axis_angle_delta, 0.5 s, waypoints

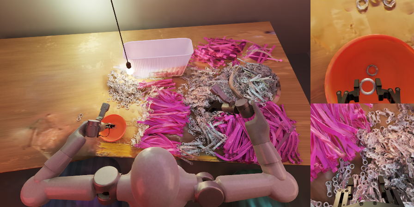R 460 -312 232, 39 41 -82, 73 -68 0, 42. L 354 337 96, 36 -5 -93, -14 -99 0, 28. Camera 55 3 1198, 39 2 -92, 3 -100 -1

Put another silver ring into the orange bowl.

right position: 0.0 0.0 0.0; gripper: 4.3
left position: -1.5 -2.9 -6.3; rotation: 0.04 0.02 -1.00 2.8; gripper: 0.0
